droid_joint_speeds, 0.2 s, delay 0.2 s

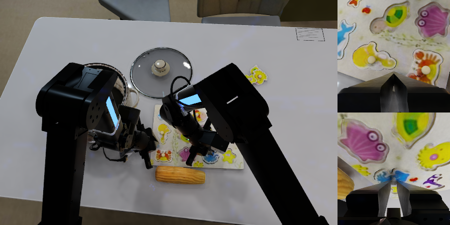R joints 37 150 93 -59 19 159, 279 -89 24, -23 -48 -85, 89 -46 2, 10. L joints -17 135 45 25 24 -124, 315 85 20, 22 -46 -86, -96 -25 -11, 0. Camera -1 0 850, 46 5 -89, -1 -100 -6

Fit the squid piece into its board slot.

[0.01, -0.01, -0.03, 0.02, -0.02, 0.00, 1.00, -0.01, 0.00, 0.01, -0.02, -0.03, 0.00, 1.00]
